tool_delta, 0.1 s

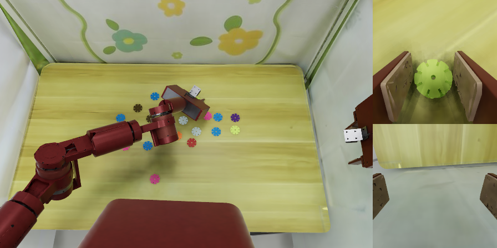R 404 660 213, 1 100 2, 6 -2 100, 74. L 39 908 468, 39 77 51, 80 -1 -60, 32. Camera 930, 0 93 38, 100 0 0

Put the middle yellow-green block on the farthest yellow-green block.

R501498501 L499502500500500500515
